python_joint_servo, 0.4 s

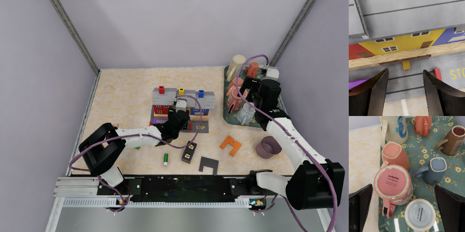R joints 3 70 48 2 14 9, 401 -319 213, 92 -19 -33, -22 -97 -8, 89. L joints -53 97 50 9 -33 -24, 323 20 80, 84 -20 -51, -22 -98 2, 48. Camera -110 21 863, 50 3 -87, 0 -100 -3
right.servo_j([0.060, 1.220, 0.840, 0.033, 0.249, 0.156])
right.gripper.move(0.089)
left.servo_j([-0.927, 1.686, 0.873, 0.159, -0.582, -0.414])
left.gripper.move(0.048)

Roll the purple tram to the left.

left.servo_j([-0.925, 1.711, 0.871, 0.125, -0.539, -0.407])
